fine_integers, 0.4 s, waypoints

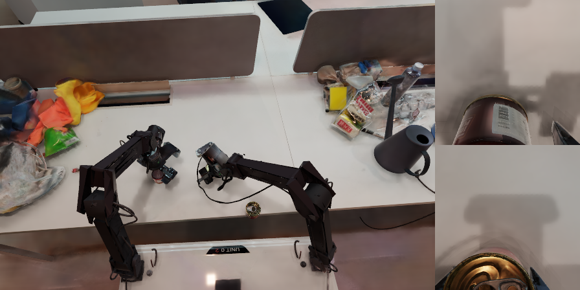R 341 33 24, 42 26 -87, 54 -84 1, 52. L 333 239 25, -1 1 -100, -66 -75 0, 87. Camera -89 20 911, 52 -1 -85, -5 -100 -2
34079,3313,2443,-27999,-8224,-7358,5185,33310,23917,2466,-29385,10998,112,8656

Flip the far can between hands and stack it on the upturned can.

33413,3305,7848,-24776,-5203,-5155,3722,31351,20979,10927,-30633,13406,-6255,8756
